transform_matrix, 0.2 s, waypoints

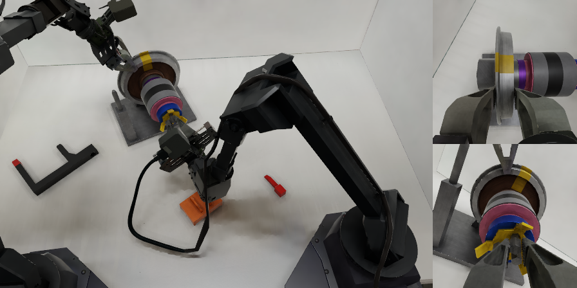R 359 35 124, 95 32 1, 28 -86 43, 11. L 516 125 181, 14 -47 -87, -95 -30 1, 23. Camera -119 -3 715, 56 -8 -83, -15 -99 -1
right matrix: -0.148 0.285 0.947 0.359 0.403 -0.857 0.321 0.035 0.903 0.429 0.012 0.124; gripper: 0.011
left matrix: 0.264 -0.954 0.138 0.516 -0.831 -0.298 -0.469 0.125 0.489 0.009 -0.872 0.181; gripper: 0.023

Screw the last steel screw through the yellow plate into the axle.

right matrix: 0.002 0.325 0.946 0.360 -0.021 -0.946 0.325 0.033 1.000 -0.020 0.005 0.122; gripper: 0.000
left matrix: 0.265 -0.954 0.140 0.516 -0.831 -0.299 -0.469 0.125 0.489 0.008 -0.872 0.182; gripper: 0.001
